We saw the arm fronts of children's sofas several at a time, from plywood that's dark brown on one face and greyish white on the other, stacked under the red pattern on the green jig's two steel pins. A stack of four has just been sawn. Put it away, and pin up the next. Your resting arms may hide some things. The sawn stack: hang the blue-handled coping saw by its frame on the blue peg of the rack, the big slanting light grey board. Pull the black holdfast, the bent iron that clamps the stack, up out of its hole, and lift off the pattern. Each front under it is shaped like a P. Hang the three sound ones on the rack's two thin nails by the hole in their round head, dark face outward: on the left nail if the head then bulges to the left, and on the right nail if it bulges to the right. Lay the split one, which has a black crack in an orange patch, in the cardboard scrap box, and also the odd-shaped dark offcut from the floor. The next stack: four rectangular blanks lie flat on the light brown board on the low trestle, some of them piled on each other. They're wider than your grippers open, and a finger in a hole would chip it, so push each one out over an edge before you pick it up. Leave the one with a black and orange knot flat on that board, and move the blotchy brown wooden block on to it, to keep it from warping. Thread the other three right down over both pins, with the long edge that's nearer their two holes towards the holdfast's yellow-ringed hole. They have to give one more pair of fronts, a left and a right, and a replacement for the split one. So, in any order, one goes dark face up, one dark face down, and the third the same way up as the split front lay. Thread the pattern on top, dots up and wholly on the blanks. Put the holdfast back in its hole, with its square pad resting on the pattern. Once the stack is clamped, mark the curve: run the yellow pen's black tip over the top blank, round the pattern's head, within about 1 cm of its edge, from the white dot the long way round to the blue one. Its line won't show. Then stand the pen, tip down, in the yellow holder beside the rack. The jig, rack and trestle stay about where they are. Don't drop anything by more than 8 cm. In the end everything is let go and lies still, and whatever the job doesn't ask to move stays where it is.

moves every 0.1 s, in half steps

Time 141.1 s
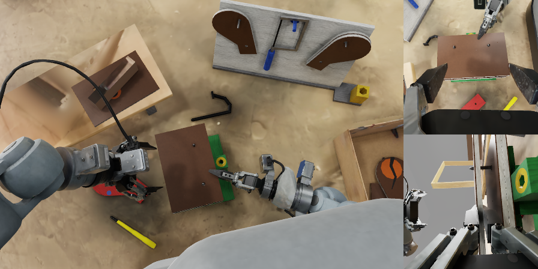C576 R503759290404499529499600500008e616686233 L477727286560579511517500402088e382638209

R500524500 L438568496498514508511
R503510501 L427582501500516507500
R501502502500500500514 L422596501499518510500
R501500502500500500509 L427600501498520513500
R500502500500500500507 L438602505500520512500
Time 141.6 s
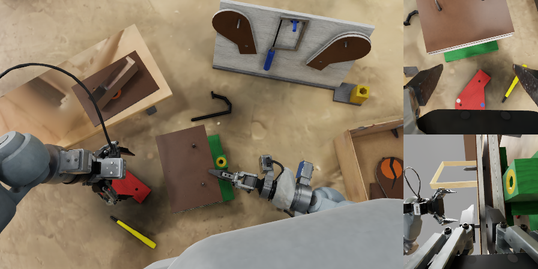C576 R503761290404499529499600500016e615687234 L460749285554584500499501400094e384645213

L441604506500520512500
L447606505500522512500
L448606507500522512500
R521502493 L453604506499520510500e534562536
R540502486 L456602507498520513500e539560535
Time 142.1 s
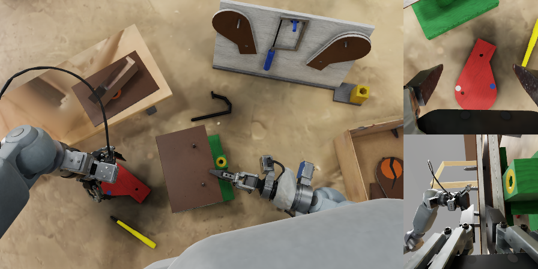C576 R505761289404499529499600500016e617685234 L448775286543590491477501403094e390658222

R565494481494502485500 L466586506499516510500
R576482480489502469500 L472568504500512507500
R578480515475514464516 L481536504500506504500
R569490552463528464516 L495512503
R549500569459536468511e536452463 L500500504
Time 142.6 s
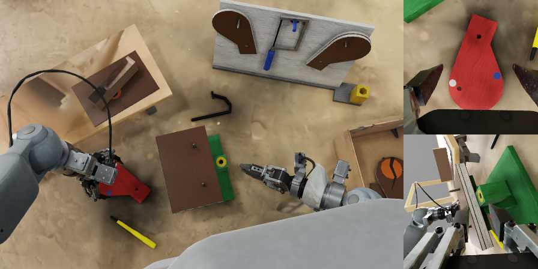C576 R525764295415536538527593474030e634670228 L443786287538591487470500405094e394664226

R534510575457542474500e510482465
R503514577456548479500
R483518574457550481500
R460516576457550485500
R455520583455548486500
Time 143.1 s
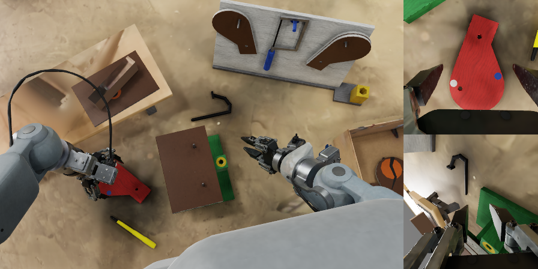C576 R526773313446571546522564426032e625677225 L443786287539591488470500405094e394664226

R455526590446536490500
R458534596439524494500
R476542606438508496500e397558654
R482550598435494503500e390534678
R500544581446492503500
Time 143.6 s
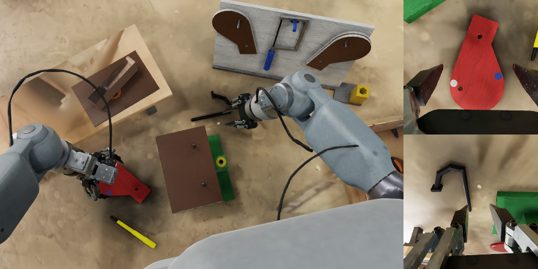C576 R515783332451587503517513402032e600693254 L443786287539591488470500405094e394664227

R506536563462494501500
R509526527478498499500
R508514509493502500500e478502515
R505506497e492506493
R500502496
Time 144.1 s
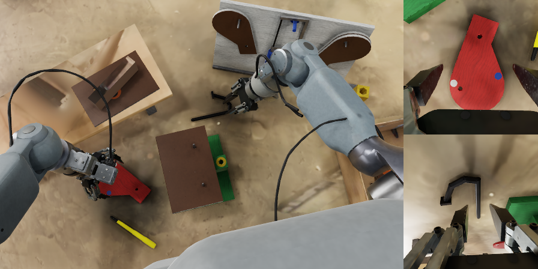C576 R516787338451587490519500402032e591692268 L443786287539591488470500405094e394664227

hold
hold
hold
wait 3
R494516501 L503518498
R488530500500498500500 L509534495
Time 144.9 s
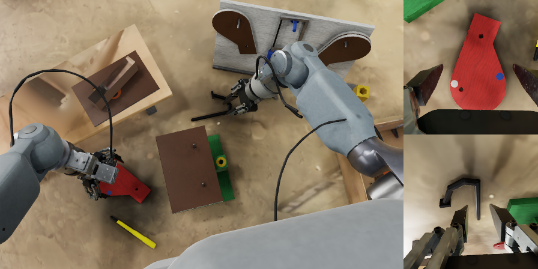C576 R515789338451586490519500402032e590692268 L444788288539591488470500405094e395665227

R486538496 L508542491
R491536501499498498500 L504542491
R496532500 L500536496
R497528502 L498532497
R500516500 L496518498
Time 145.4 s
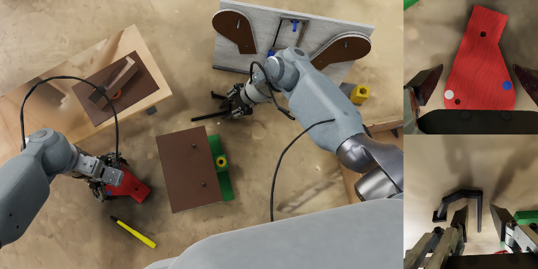C576 R514796338451587490520499402032e585692271 L445796287539591488470500405094e399669229

R500506500 L497508495
R498500501502498499468 L498502497498500501460
R498500501502498499468 L498502497498500501460
R498500501500500500479 L500500500500500500460
R500500500500500500491 L500500500500500500460
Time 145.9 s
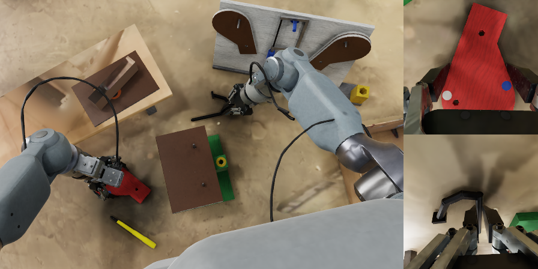C576 R514797337451587490520500402010e585692271 L445797286539591487470499405077e399670229

R500500500500500500491 L500500500500500500460
R500500500500500500491 L499500498500500500460
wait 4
R503478501503500501491 L499478498
R504458500505498501491 L499454498
R530432496527494507491 L506422494496506500490
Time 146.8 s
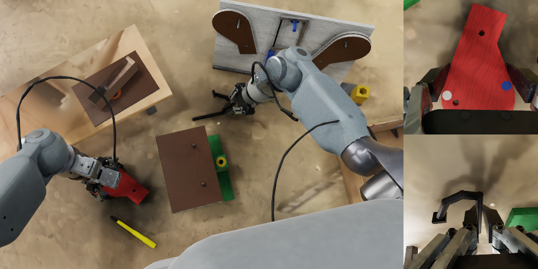C576 R515791338451587494521505402010e591692266 L444791284538591485469497405077e396667228

R552418491547488514491 L515402489494512501490
R574422476559484515491e621484361 L523392492495518499490
R569420476565482516491e610466363 L524392486494520497490
R559414471563476513491 L533396497497522495490
R558412469561472506491 L539398508498524492490
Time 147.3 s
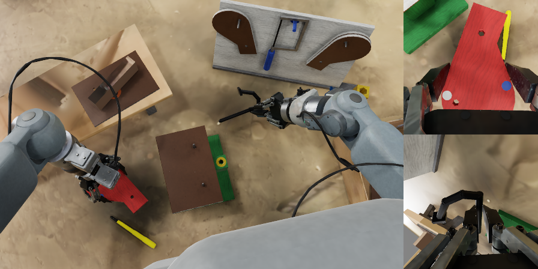C576 R532775334441576526531551420010e617686239 L447769280535590474456491411077e390658227

R535400464557466499491 L555406528503526485490
R525398458553462492491 L562414543507526480490
R505390460552456486491 L575434551510530481490
R500394461549456481491 L581450557511534487490e521498580
R493406463548458479491 L586476554511536498490e533500601
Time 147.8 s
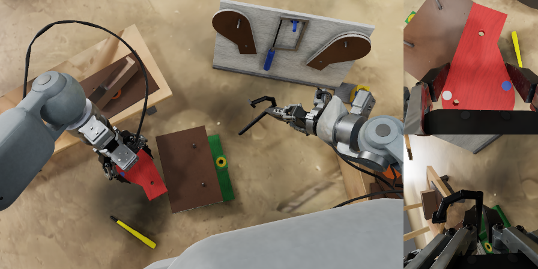C576 R540748325436565540561575475010e638664229 L466749290538586467431503427077e394658240

R494424466549460477491 L580496551510536510490
R494442466551460476491 L571510535508532514490
R495452471551462476491 L558516529509526516490
R495466471549464477491 L528512516506512510490e520478555
R494472469549464477491 L512502505e497460539
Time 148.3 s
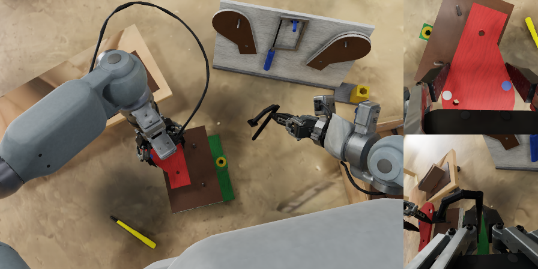C576 R540736319436560548577555533010e648648229 L481752297523591466418500443077e404659259

R498482469550464474491 L487498505
R497486471550464474491 L497498502
R498494473550466474491 Le498474520
R499498475551468476491 Le496466525
R502502480539476480491e500494493 L495498503
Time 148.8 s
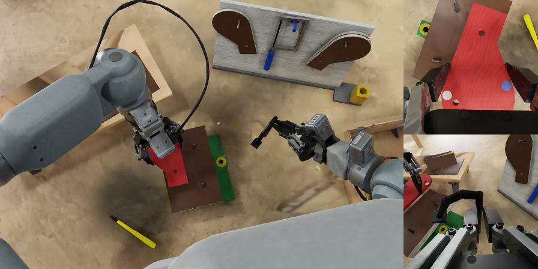C576 R540734314434552554568511573010e651641231 L480751297522592467418499443077e402653263

R505504485528482484491
R502500496515492494491
Le497476515
Le497478515
hold
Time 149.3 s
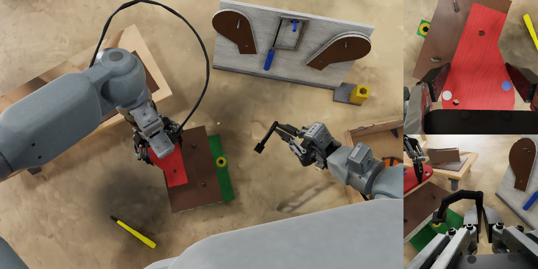C576 R541734313433550555564501577010e651640231 L479751297522592467418499443077e402651264

hold
hold
L526502490
L549502481
L546502483
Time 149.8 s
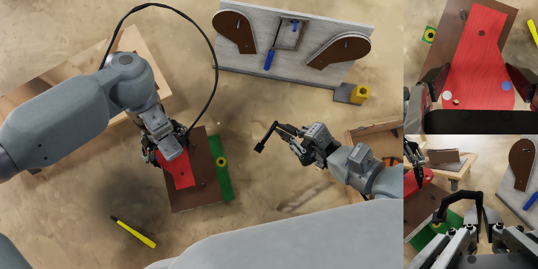C576 R541734313433550555564501577010e651640231 L485752295523592467418499443077e403651266

L535504485499504498490e511488524
L531504487e512484525
L528502489
L525500491
L523502492
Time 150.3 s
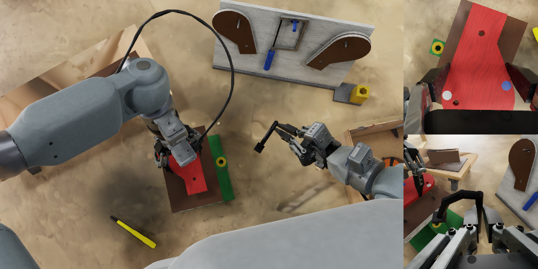C576 R541734313433550555564501577010e651640231 L492752292523591466417499443077e406651269

L523502492501502497490
L518504492e506486515
L515504494e506482519
L510500497
L508502498
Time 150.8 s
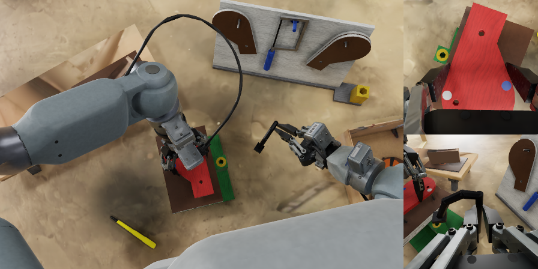C576 R541734313433550555564501577010e651640231 L495753291523591466417500444077e408649272

L510504497
L508508498
L503510498
L500508500e502492508
Le502490508
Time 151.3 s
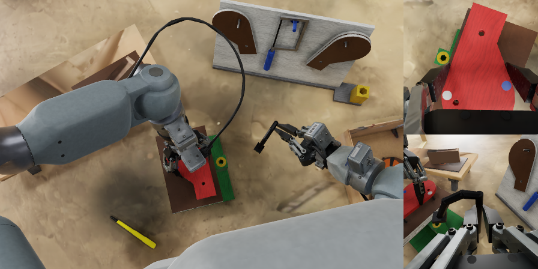C576 R541734313433550555564501577010e651640231 L496754290523591466417501444077e408649272

hold
hold
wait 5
L500502500
L500506500
L500510500
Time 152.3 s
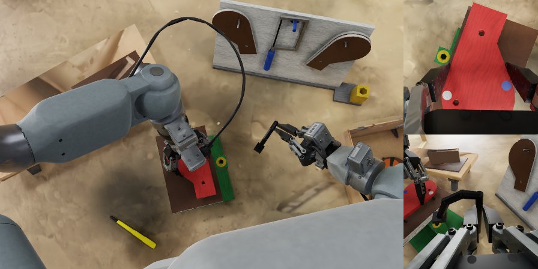C576 R541734313433550555564501577010e651640231 L497755291523591466417501444077e409649273

L499510498
L499510498
L499512498
L499512498
L499512498
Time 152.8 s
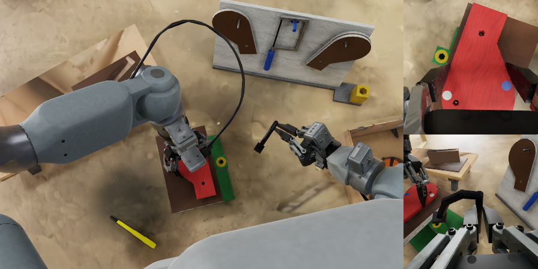C576 R541734313433550555564501577010e651640231 L496757291523591466417501444077e409650273

L500512500
L499512498
L499508498
L499504498
hold
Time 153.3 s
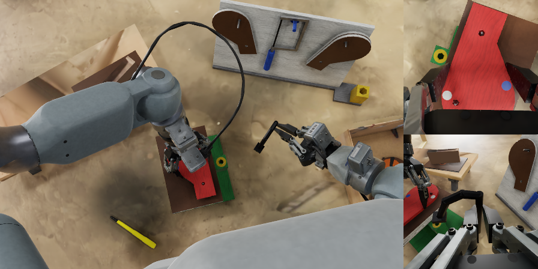C576 R541734313433550555564501577010e651640231 L496759291523591466417501444077e410651273

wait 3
L500508500
L500516500
L499520498
L499520498
L500512500
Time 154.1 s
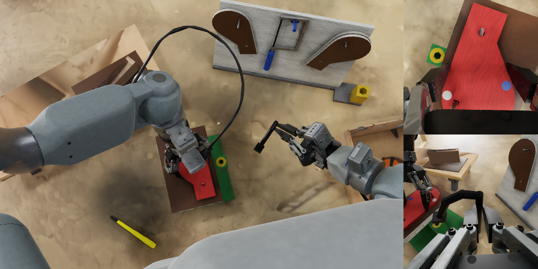C576 R541734313433550555564501577010e651640231 L496762290523591466417501444077e411652273

hold
L500500500500500500517
L500500500500500500517
L500500500500500500515
L500500500500500500505
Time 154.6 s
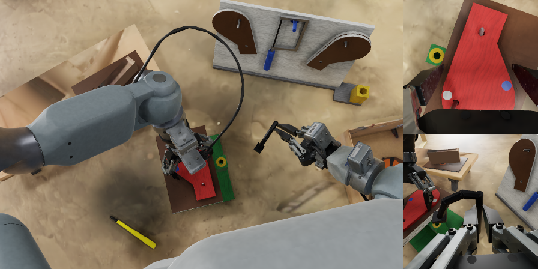C576 R541734313433550555564501577010e651640231 L496763290523591466417501444093e411652273

hold
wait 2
L497478506
L493456511
L470442508502496499460
L451440496499492498460
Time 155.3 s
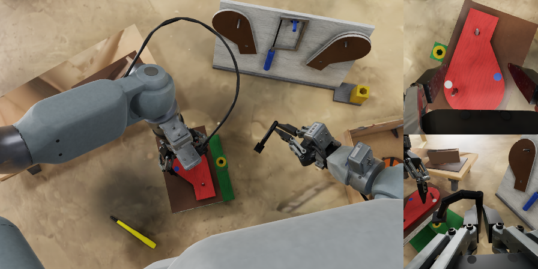C576 R541734313433550555564501577010e651640231 L494756292524591467417501444083e408649272

R481502490500504500491 L426474464497486499460
R461504481498508501491 L417508444499484498472
R438506469498512501491 L406528425496482498484
R429508469500514500491 L410528423495482496493
R424510463499514503491 L417546432496482498500
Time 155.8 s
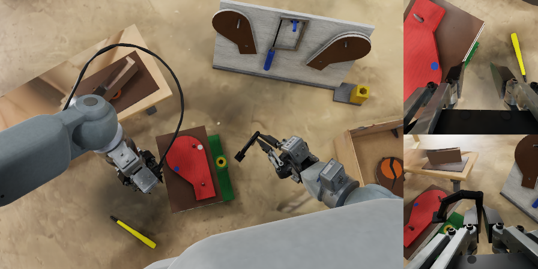C576 R529737307439550561571501570010e644653221 L470758278531590470428502431036e390643251

R427512466499514503491 L425564437496484500500
R433516467498514501491 L426576439496482500500e483514434
R437516471498512501491 L422580444496480500500e487516436
R449518476500510500491 L422582444495480499500
R459520480499508498491 L423582450496480500500
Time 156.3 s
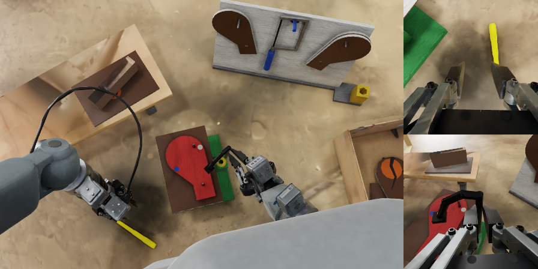C576 R514740299446550568579502562010e631668210 L453777264538588472440501420036e386645236

R479514487 L431566456497484502500
R494506497 L447550464497488502500
R502502503 L471524482498494501500
L486508492
hold
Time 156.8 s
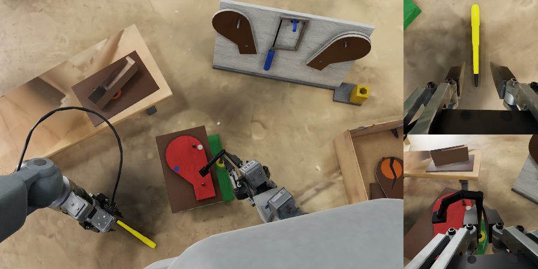C576 R512741298447551568579502561010e628670208 L445786258539588473445499416036e386647233

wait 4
R502510499 L505514497
R502518499 L510526494
R499514498 L511524491
R496510498501502502491 L505522493
R495510499 L502522496
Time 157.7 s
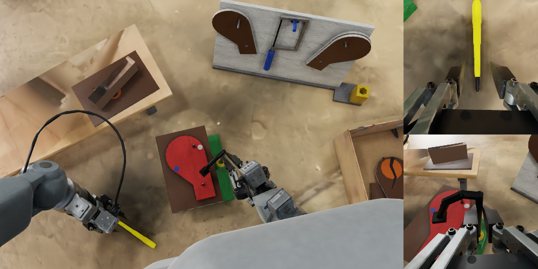C576 R512744298447550569580501560010e627671208 L446790258539588474445499416036e388650234

R498512497 L506520494
R500508500 L503516494
R497504499 L501516495
L502516496
R497498499 L502516496
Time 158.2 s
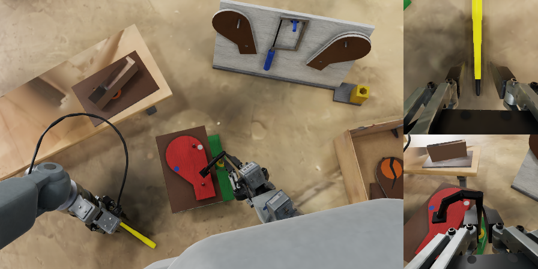C576 R512746298448551569580501560010e626672208 L446794257539588474445499416036e389652236

L502514496
L502508496
L502504496
L502502496500500500463
L502500496500500500463
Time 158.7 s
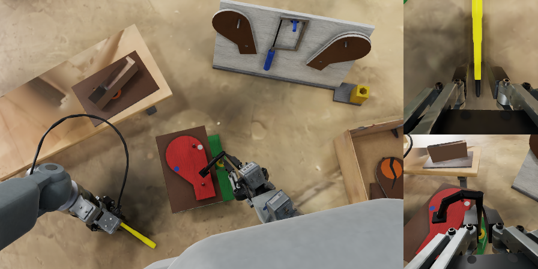C576 R512746298448550569580501560010e626672208 L446796257539588474445499416025e390653236

L502500496500500500475
L502500496500500500489
L501500497500500500489
L502500499500500500489
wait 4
R500506500 L498478501499498498490
R499510498 L498456504
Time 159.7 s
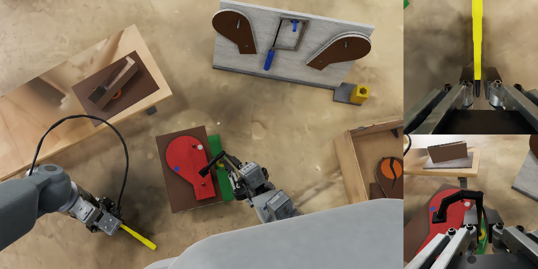C576 R512746298447550569580501560010e626672208 L446793256539588473446499416011e389652235

R502514499 L490442522494492494490
R499512498 L489438541490486487490
R499510498 L479448544494486490490
R497510499 L469454546492484491490
R497512499 L474450547488482486490
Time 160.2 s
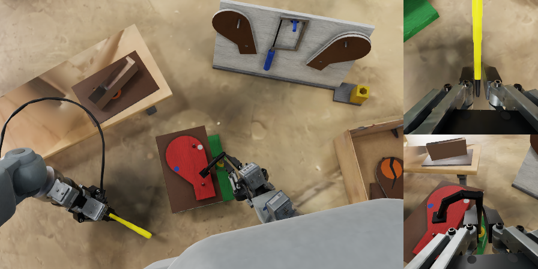C576 R512748298448550569580502560010e625672208 L444779263552580471456496410011e386646234

R499510498 L470458552491484489490
R499514498 L479454549490480487490
R499518498 L491444544487476485490
R499516498 L490460535492482491490e498502492
R499518498 L503458529495482491490e495498480
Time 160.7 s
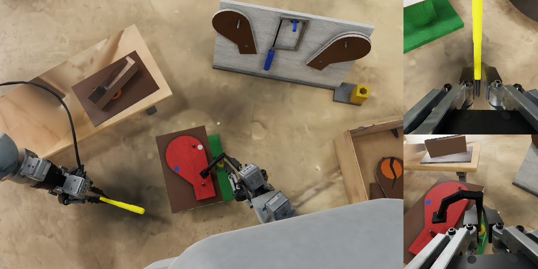C576 R512751298447550569580502560010e624673209 L441767272565571474471491405011e385644234

R499522498 L522444522490474487490
R499518498 L518454520492480491490
R499516498 L527458510495482491490
R499518498 L542448508494478490490
R499518498 L541450504493480492490
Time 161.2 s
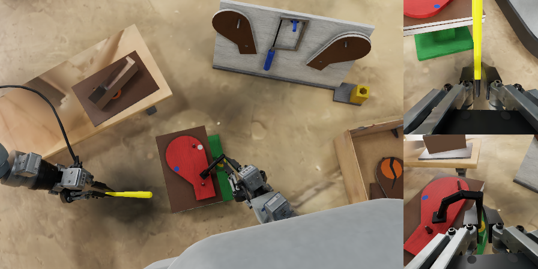C576 R512755298447550569580502560010e623675209 L448755275575563483491485402011e383640228

R497516499 L545448506495478491490
R497516499 L552442510494474490490
R497514499 L541452504494480490490
R497508499 L548454512493478488490e496492470
R497504499 L549452521492472486490e497490467
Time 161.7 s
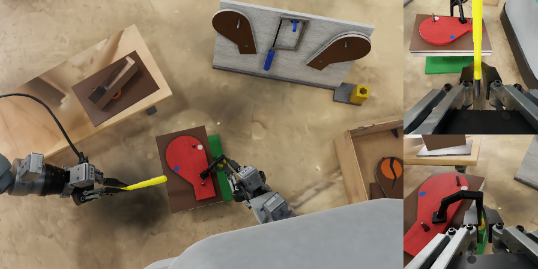C576 R512758298448550569580501560010e622676209 L459743278583556497511479403011e381636220

L536464514495482491490
L534470520494480490490
L542462533492470486490
L544466537491468484490
L544468541490470483490
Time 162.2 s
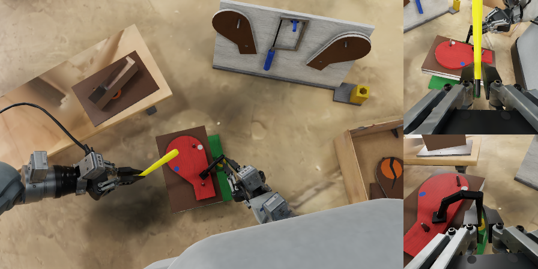C576 R512758298448550569580501560010e622676209 L467735285587548513530471409011e380634216

L541476548490470483490
L539482552493470483490
L527490531496482489490
L519494526497486490490
L518492536497484490490
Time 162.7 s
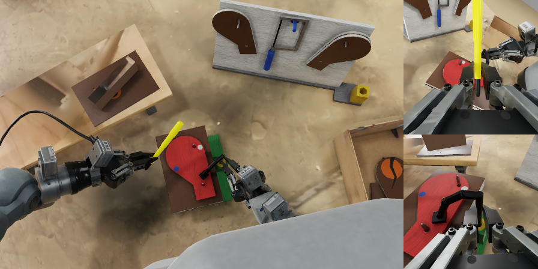C576 R512758298448550569580501560010e622676209 L475732295587538531546460421011e381637217

L519494533495486491490
L513496527496488493490
L510496517499492494490e504516495
L509496516499494494490e504514495
L507496517500492496490
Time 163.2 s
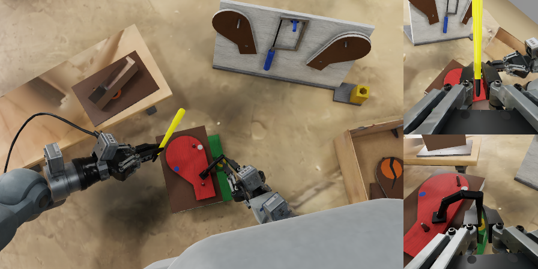C576 R512758298448550569580501560010e622676209 L478731300586534538550455426011e382641217

L506498519498492497490
L509496516497494495490
L510496517500494496490
L504498516501494497490
L503496510
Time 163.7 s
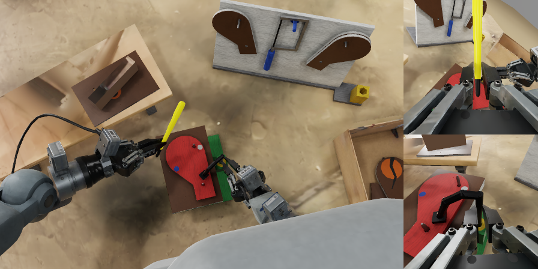C576 R512758298448550569580501560010e622676209 L479731303585533541553452430011e382642218

L501496506
L500496504
L500496504
L500496504
L502498503
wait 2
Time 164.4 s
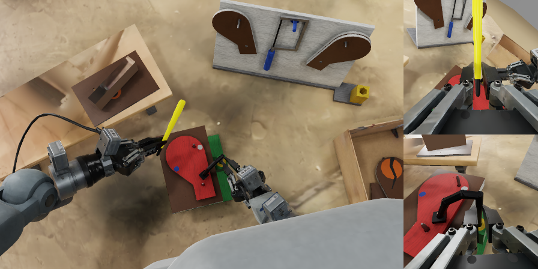C576 R512758298448550569580501560010e622676209 L480731304585532542553452430011e383643218

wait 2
R501502497501500497523
R501502497501500497523
R502500499500500500519
R504500502500500500506
R504500502
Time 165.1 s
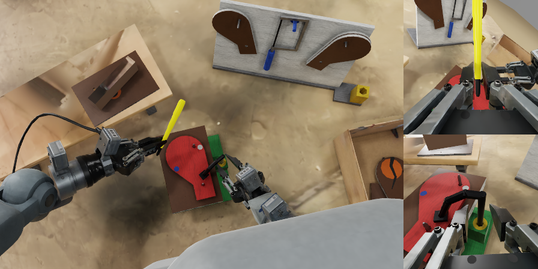C576 R511758298448550569580501560032e622676209 L480731304585532542553452430011e383643218

hold
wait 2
R512488484
R523474468
R520440470
R509408483
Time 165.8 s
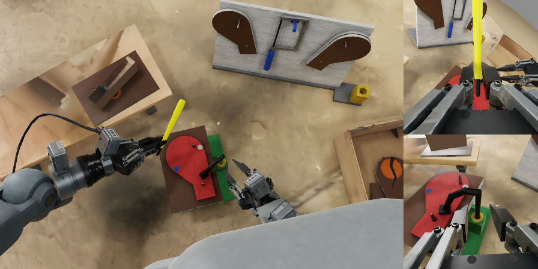C576 R516751294448551569580500560032e627671207 L480731304585532542553452430011e383643218

R479390507481506520500
R455394521463510535500
R440398539457510545500
R437410543452512548500
R438416549452514548500
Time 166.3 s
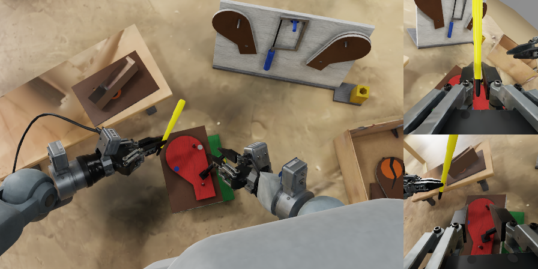C576 R505732297437556554578543546032e628670208 L480731304585532542553452430011e383643218

R437416550452512548500
R452434541464510537500
R468450537475510526500
R484478516486504512500
R497490511e508502518
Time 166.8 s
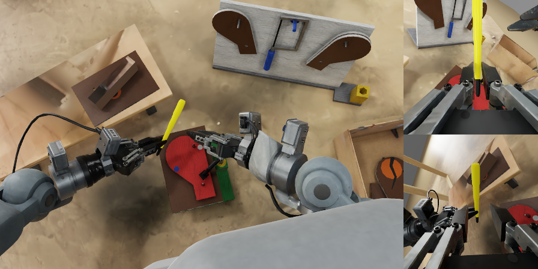C576 R494717305425551543563575522032e616681209 L480731304585532542553452430011e383643218

Re514496517
hold
hold
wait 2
R481510511
R462522522501502502500
